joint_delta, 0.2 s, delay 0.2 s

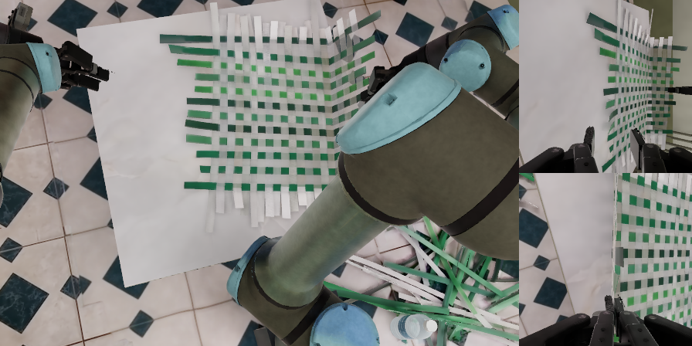R joints 33 -72 105 -103 -68 -44, 450 -493 91, 15 49 -86, 25 82 51, 4. L joints 81 -59 95 -118 -145 -169, 587 48 132, -21 -79 -57, -14 -55 82, 41. Camera 73 -1 981, 28 -22 -93, -29 -95 14

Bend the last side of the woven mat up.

R421643417722619307497 L500500500500500500499
